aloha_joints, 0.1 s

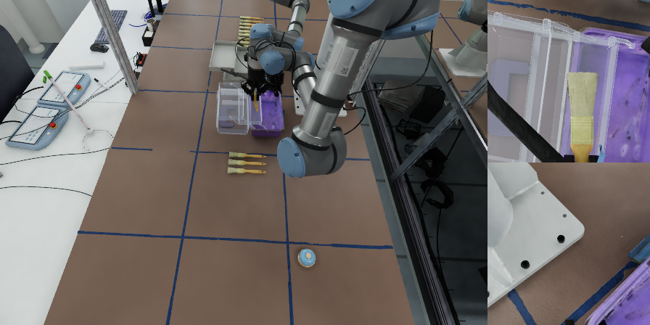R joints 18 -49 89 -72 123 -58, 215 41 58, -33 28 -90, 64 77 0, 22. L joints -29 -116 -119 -77 -108 12, 340 193 162, 0 1 -100, -99 -15 0, 16. Camera 380 1118 1009, 0 -56 -83, -100 -3 2
[-0.503, -2.021, -2.084, -1.348, -1.891, 0.203, 0.18, 0.310, -0.859, 1.550, -1.265, 2.141, -1.012, 0.25]

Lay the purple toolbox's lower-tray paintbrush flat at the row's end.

[-0.561, -1.874, -2.151, -1.413, -1.932, 0.017, 0.01, 0.310, -0.859, 1.550, -1.265, 2.141, -1.012, 0.00]
